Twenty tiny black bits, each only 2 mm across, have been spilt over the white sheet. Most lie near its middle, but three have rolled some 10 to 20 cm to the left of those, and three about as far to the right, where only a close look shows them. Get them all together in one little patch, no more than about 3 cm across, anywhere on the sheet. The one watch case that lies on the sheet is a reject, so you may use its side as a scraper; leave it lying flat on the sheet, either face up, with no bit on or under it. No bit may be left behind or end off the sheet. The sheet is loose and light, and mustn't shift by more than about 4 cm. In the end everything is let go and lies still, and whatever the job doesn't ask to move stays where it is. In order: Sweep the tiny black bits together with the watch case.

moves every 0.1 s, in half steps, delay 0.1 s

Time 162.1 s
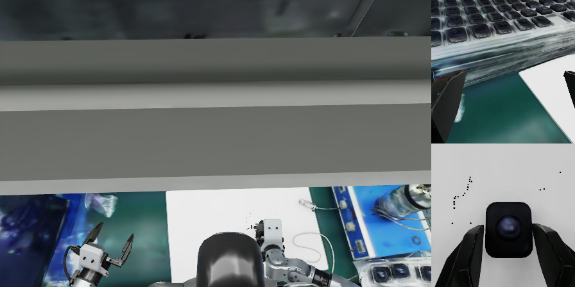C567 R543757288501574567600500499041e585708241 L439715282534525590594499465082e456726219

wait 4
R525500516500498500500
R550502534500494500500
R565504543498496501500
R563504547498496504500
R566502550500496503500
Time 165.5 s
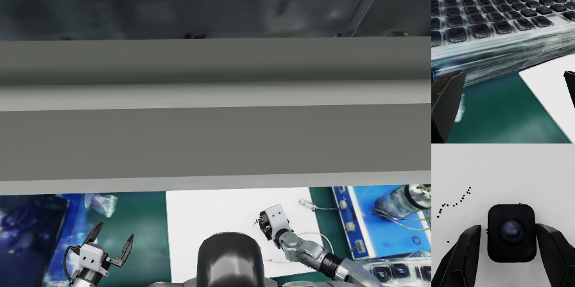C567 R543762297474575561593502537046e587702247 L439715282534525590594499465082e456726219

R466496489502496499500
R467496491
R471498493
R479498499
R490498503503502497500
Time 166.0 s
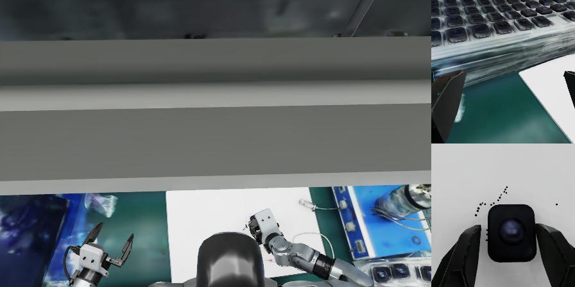C567 R535761294473575560592503539046e585706248 L439715282534525590594499465082e456726219

R495498504
R495496504
R498496504500500500490
R499498506500500500490
R499488506500494500495
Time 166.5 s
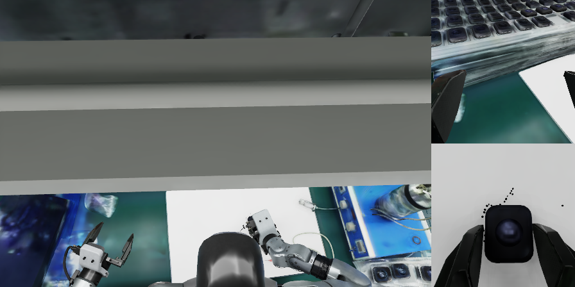C567 R535761294474575561592501539040e586704248 L439715282534525590594499465082e456726219

R503478507502488499500
R525460493500480500500
R544450478501474502506
R530460483503482503500
R499474498503490507500
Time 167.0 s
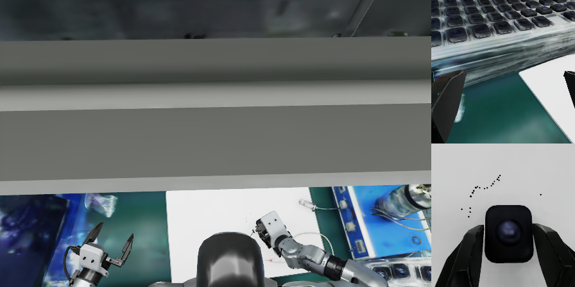C567 R542755290467576555586501551040e590696247 L439715282534525590594499465082e456726219

R489486512505498506500
R500494510
R502496512
R503496510
R502496509
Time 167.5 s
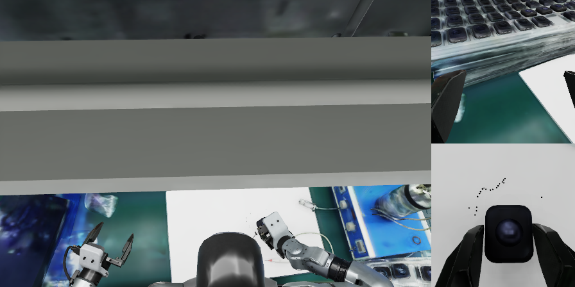C567 R541754291465575556586502551040e590693246 L439715282534525590594499465082e456726219

R502498506
R503500503
hold
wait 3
R517506525
R533512548500498500500
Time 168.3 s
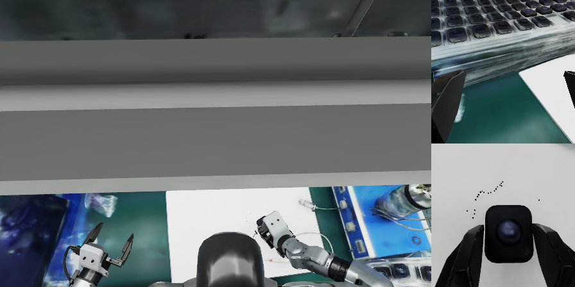C567 R543755294465575557586501552040e590694247 L439715282534525590594499465082e456726219

R547516565500496500500
R551518567
R550518562
R549518561500498500500
R531520539
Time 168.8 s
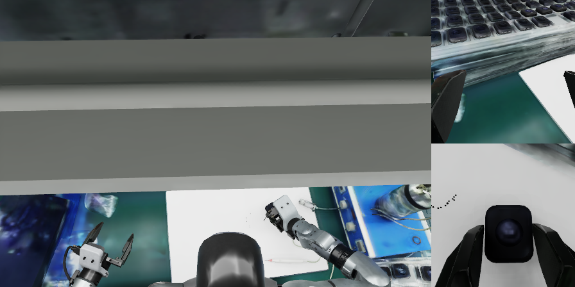C567 R551759307463575555584503554040e589695250 L439715282534525590594499465082e456726219

R517522517
R506516501
R503508500
R502504496500500497514
R499502493502500499505
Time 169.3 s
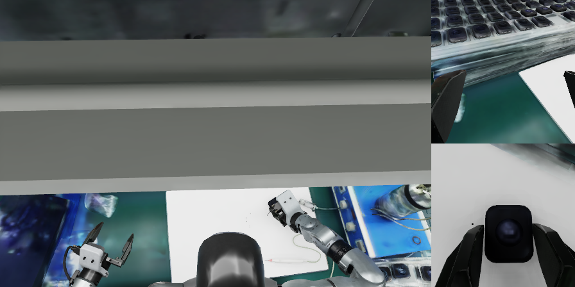C567 R552761308463575555584502554045e588697251 L439715282534525590594499465082e456726219

R491502489
R482500487
R475500484500496500500
R470502478499492498500
R470502475499490498500
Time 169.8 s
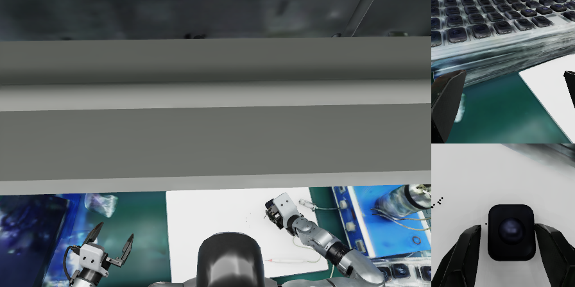C567 R548761305461574555583502556046e588698251 L439715282534525590594499465082e456726219

R467502475499488498500
R467502475499486498500
R469502471499484498500
R470500473500482500500
R469500474500480500500
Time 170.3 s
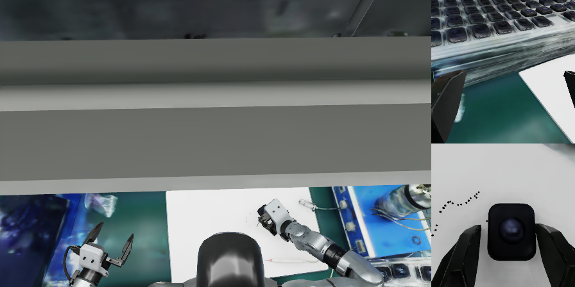C567 R542761300457574551578502563046e588699251 L439715282534525590594499465082e456726219

R473502473500482500500
R474500474500482500500
R482500481500488500500
R487502484500492500500
R492500491
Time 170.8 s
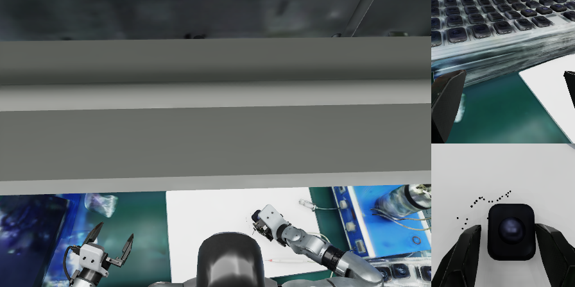C567 R538761296452574547571501570046e588699251 L439715282534525590594499465082e456726219

R494500492
R495500491497498500491
R498502494497498500491
R499492496497498500495
R503480500
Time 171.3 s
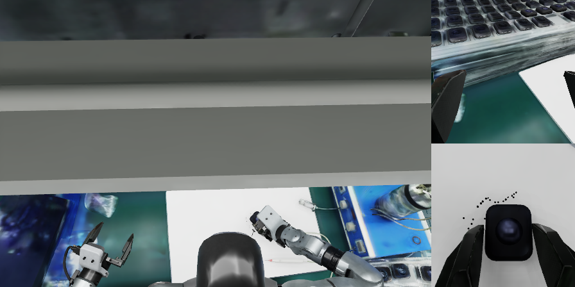C567 R537761296452574547570501571041e588697250 L439715282534525590594499465082e456726219

R529464505
R554450510
R542462510503500503506
R509480505
R495494504
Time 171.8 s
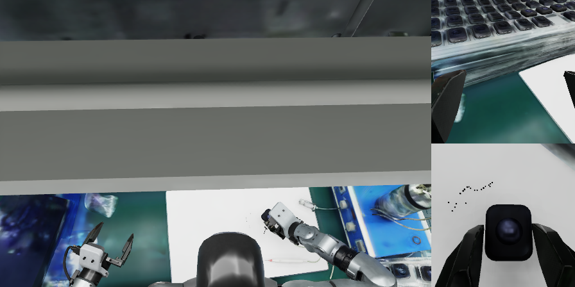C567 R545754297452575546570501572041e590690250 L439715282534525590594499465082e456726219

hold
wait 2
R486506521500488500500
R471510544500474500500
R468518559499464496500
R477528554497464493500
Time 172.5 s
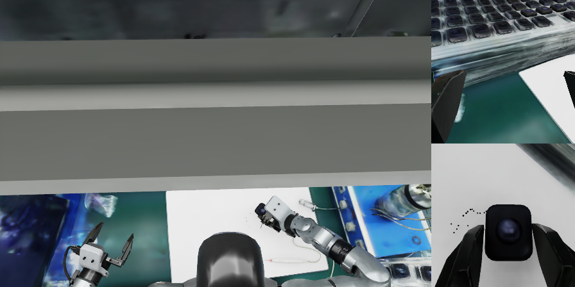C567 R538754304443572540560502580041e588694254 L439715282534525590594499465082e456726219

R482530551497464493500
R483528549498464494500
R494524531501476494500
R504524512501490494500
R507516499
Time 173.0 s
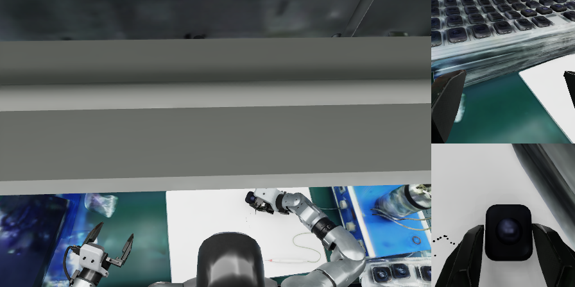C567 R534760312438574526542503591041e581701264 L439715282534525590594499465082e456726219

R499508498
R497504497502498499514
R496504498502498499505
R490502488502494499500
R486500480502490499500
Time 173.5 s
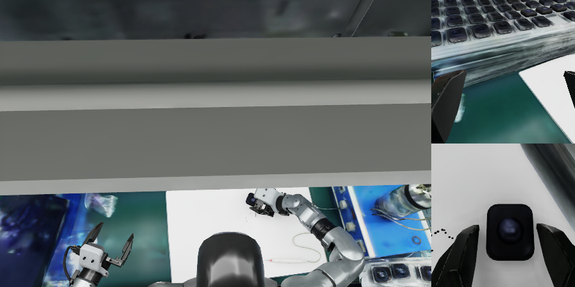C567 R533761310437574525540503592046e581702264 L439715282534525590594499465082e456726219

R484498467502484499500
R485498463502480499500
R486498460503476500500
R485498459503476500500
R489500460502478499500
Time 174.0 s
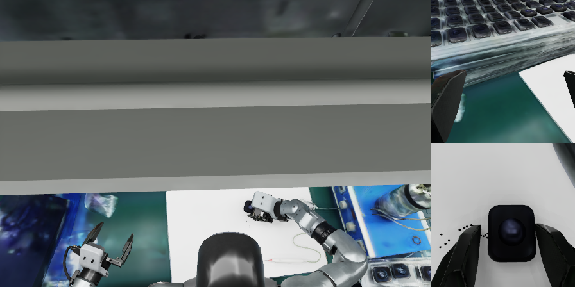C567 R531761302435574517527502596046e582701262 L439715282534525590594499465082e456726219

R488498463502478499500
R493500475500484500500
R495500484500490500500
R498500491
R498500491
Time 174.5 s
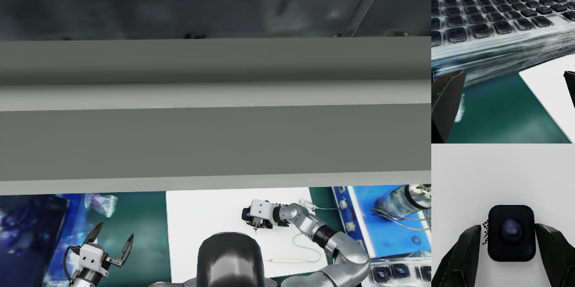C567 R530761299433574512520502598046e583701261 L439715282534525590594499465082e456726219

R499500493502498499490
R500500497502498499490
R501490502502498499495
R501478504
R533456506
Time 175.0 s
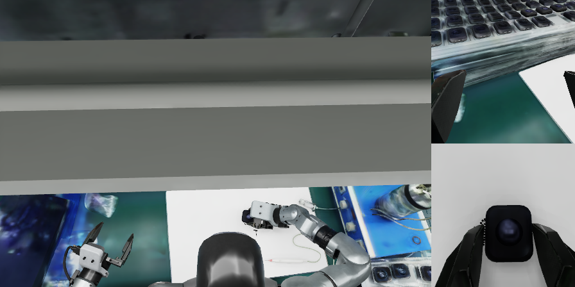C567 R530760298434574511519501598040e584698260 L439715282534525590594499465082e456726219

R564440510500500500506
R581426512
R577424510
R550448511
R518472509
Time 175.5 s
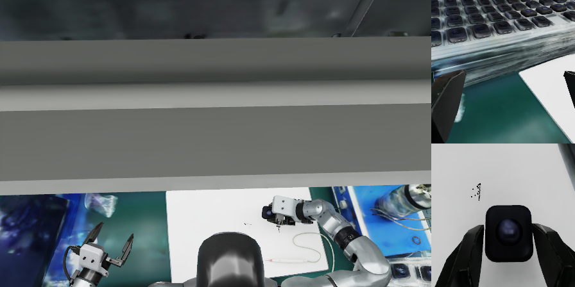C567 R547748299435575511519502598040e589689257 L439715282534525590594499465082e456726219

R499490506
R502494506
R502496506
R502496506
R504496505
R503498503
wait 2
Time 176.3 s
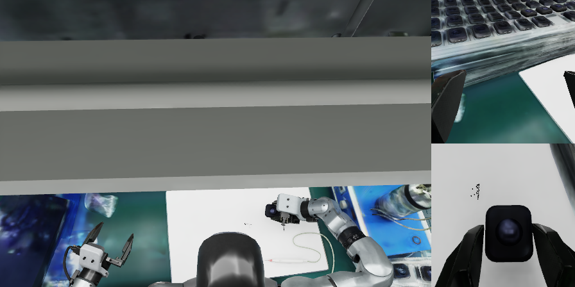C567 R546746299433574511518502598040e589689256 L439715282534525590594499465082e456726219

hold
R500524500
R500548500
R502572499
R506580495
R507562497
R508544494
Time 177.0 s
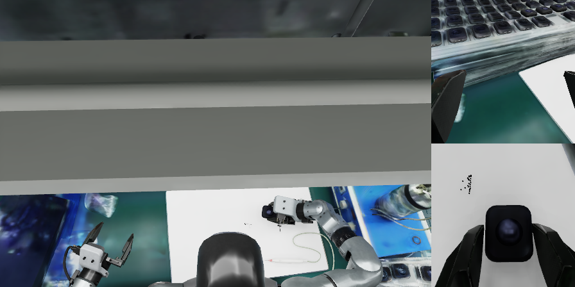C567 R546758300433573512519502598040e587696258 L439715282534525590594499465082e456726219

R505526493
R502518493
R501510492499498498518
R500508490499498498518
R498508491497498500511
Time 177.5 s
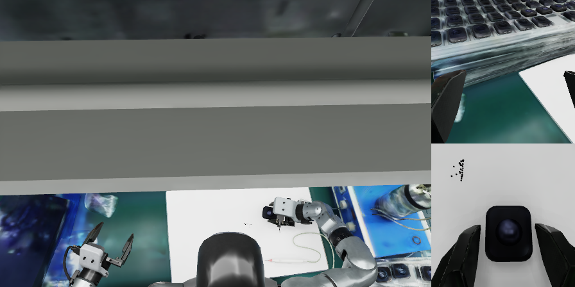C567 R546761301434574512519501598057e586698258 L439715282534525590594499465082e456726219

R498506491
R499506493
R501504494
hold
R499488498500500500524
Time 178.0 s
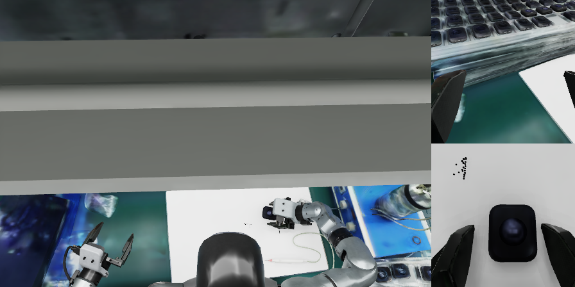C567 R546761300434574511519502598057e586697258 L439715282534525590594499465082e456726219

R500472500500500500524
R488452502500500500513
R475438507
R465430510
R463430509
